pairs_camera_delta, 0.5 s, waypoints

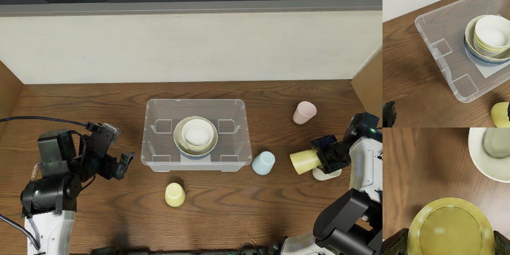R 429 102 790, -6 26 96, 33 91 -23, 61. L -205 59 647, 36 -28 89, 88 41 -23, 92. Camera 883, 1 -49 -87

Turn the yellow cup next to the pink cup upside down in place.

R: position x=-18 y=-68 z=+57 rotation rx=+12.9 ry=+15.0 rz=-32.3 grip=-4 | L: position x=+0 y=+0 z=+0 rotation rx=+0.0 ry=+0.0 rz=-0.1 grip=+1
